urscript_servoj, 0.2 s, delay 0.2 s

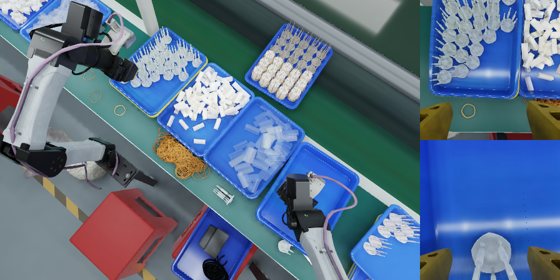R joints 42 99 62 -31 20 39, 319 -191 68, 48 -3 -88, -2 -100 2, 61. L joints 18 72 86 -78 8 14, 258 458 280, 46 0 -89, 4 -100 2, 62. Camera 92 3 947, 21 16 -96, 62 -78 0
servoj([0.7267, 1.7332, 1.0820, -0.5473, 0.3431, 0.6744]) # right
rq_move(90) # right
servoj([0.3082, 1.2514, 1.5072, -1.3693, 0.1445, 0.2364]) # left
rq_move(87) # left

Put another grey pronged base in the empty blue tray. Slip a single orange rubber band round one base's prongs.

servoj([0.7568, 1.6152, 1.1600, -0.7382, 0.3508, 0.7051]) # right
rq_move(88) # right
servoj([0.6006, 1.0566, 1.1533, -1.1251, 0.3369, 0.4877]) # left
rq_move(88) # left
